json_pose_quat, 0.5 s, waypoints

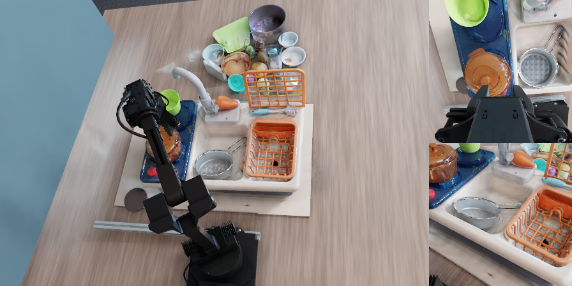R 239 123 243, 4 4 -100, -13 -99 -5, 32. Camera -206 -242 976, 47 27 -84, 12 -96 -25
{"arm": {"position": [0.239, 0.123, 0.243], "rotation": [0.024, -0.997, 0.068, -0.018], "gripper": 0.032}}

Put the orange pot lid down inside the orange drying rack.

{"arm": {"position": [0.239, 0.144, 0.231], "rotation": [0.011, -0.997, 0.082, -0.005], "gripper": 0.031}}
